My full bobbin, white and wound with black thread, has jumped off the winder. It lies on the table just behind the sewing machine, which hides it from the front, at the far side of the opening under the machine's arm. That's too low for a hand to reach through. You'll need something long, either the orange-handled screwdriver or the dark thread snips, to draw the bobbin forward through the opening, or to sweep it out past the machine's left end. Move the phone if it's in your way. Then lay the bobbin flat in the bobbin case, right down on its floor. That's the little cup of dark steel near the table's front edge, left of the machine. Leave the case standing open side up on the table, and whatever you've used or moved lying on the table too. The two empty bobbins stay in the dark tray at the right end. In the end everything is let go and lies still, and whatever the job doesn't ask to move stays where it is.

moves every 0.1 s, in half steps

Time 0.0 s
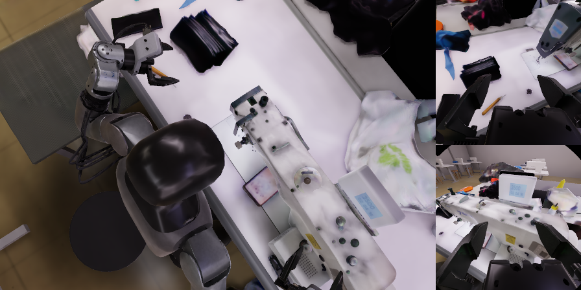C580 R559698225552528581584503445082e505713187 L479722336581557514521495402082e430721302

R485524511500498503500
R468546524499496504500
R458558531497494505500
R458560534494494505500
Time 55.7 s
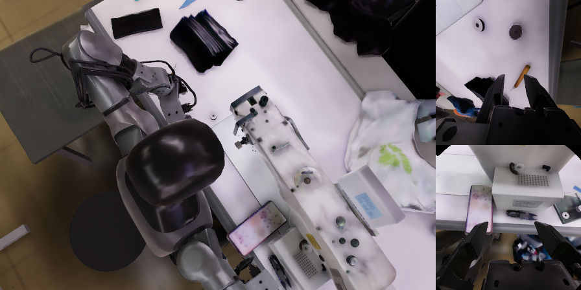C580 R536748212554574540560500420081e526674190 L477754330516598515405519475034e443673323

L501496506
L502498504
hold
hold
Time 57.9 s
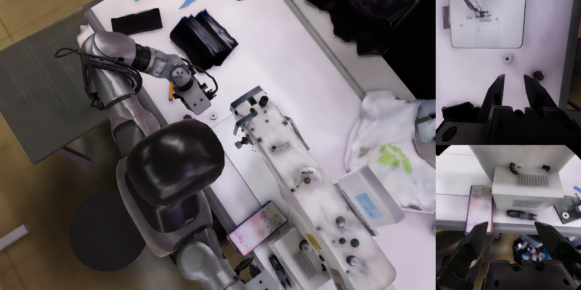C580 R536748212554574540560500420081e526674190 L494759321533590471420511441034e447685329

L520504489482492494500
L517504490483492496500
L517502490485492497500
L514502490486494495500
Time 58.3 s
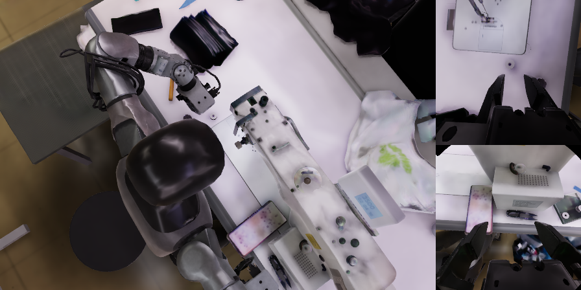C580 R536748212554574540560500420081e526674190 L496760320536586465423507437034e448688330

L513502492488494496500
L513500492489494495500
L512500494491496496500
L510500493491496496500
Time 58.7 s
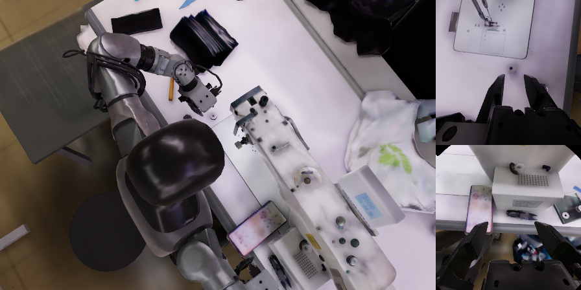C580 R536748212554574540560500420081e526674190 L498761319539583461425505434034e449689330

L510500493492496497500
L510500493492496497500
L512500494492496497500
L511500495492496497500
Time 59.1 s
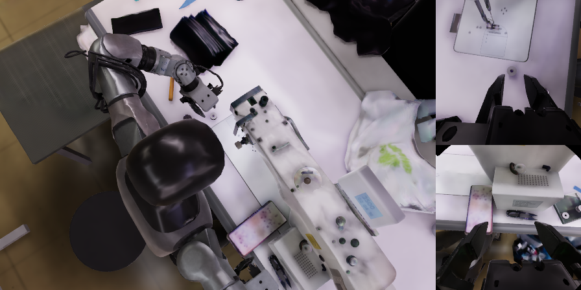C580 R536748212554574540560500420081e526674190 L499761319541582459427503432034e449691330

L509500494492498497500
L510500493491498496500
L510500493491496496500
L512498494492496497500
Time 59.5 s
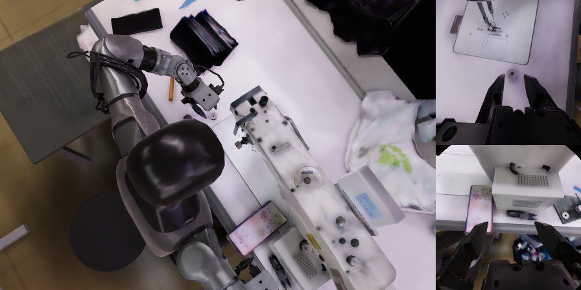C580 R536748212554574540560500420081e526674190 L500762318543579456428501431034e450692331

L511498495492496497500
L512498494492496497500
L511498495493498495500
L508498496
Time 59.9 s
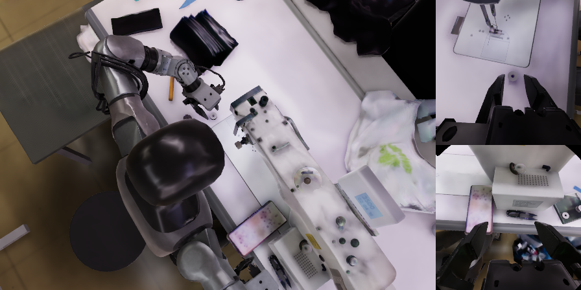C580 R536748212554574540560500420081e526674190 L501762317544577454429499429034e450693331

L505498496
L505498496
L505498496
L505498496
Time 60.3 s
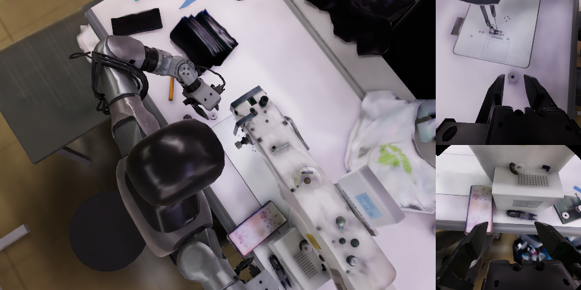C580 R536748212554574540560500420081e526674190 L502762317544577454429499430034e450693331

L503496500
hold
hold
hold
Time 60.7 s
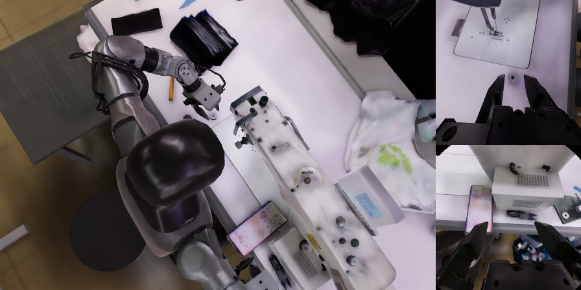C580 R536748212554574540560500420081e526674190 L502762317545576454429499429034e450694331

hold
L502508501
L502518501
L502520501
L499520502
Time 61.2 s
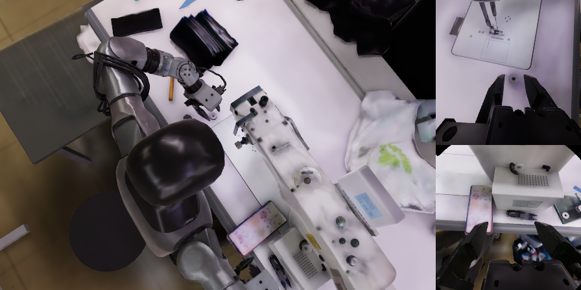C580 R536748212554574540560500420081e526674190 L503764317545576453429498429034e451695331

L496520502
L497518500
L497514500
L497510500
